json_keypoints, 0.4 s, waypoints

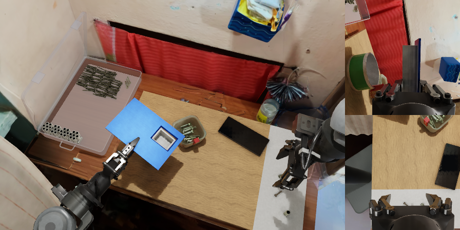R 288 -301 183, 9 15 -99, 84 -54 -1, 79. L 470 33 179, 60 -80 1, -15 -10 98, 34. Camera 123 27 896, 49 -14 -86, -27 -96 0
{"right": {"points": [277.7, -318.0, 301.0, 246.5, -273.7, 183.0, 330.0, -327.4, 182.5]}, "left": {"points": [397.6, 128.9, 177.0, 465.4, 30.3, 205.2, 473.7, 35.6, 152.3]}}

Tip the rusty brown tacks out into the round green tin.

{"right": {"points": [277.9, -317.9, 301.1, 246.2, -273.3, 183.1, 330.6, -327.6, 182.6]}, "left": {"points": [330.7, 156.6, 99.7, 406.9, 64.0, 111.1, 407.8, 64.5, 91.1]}}
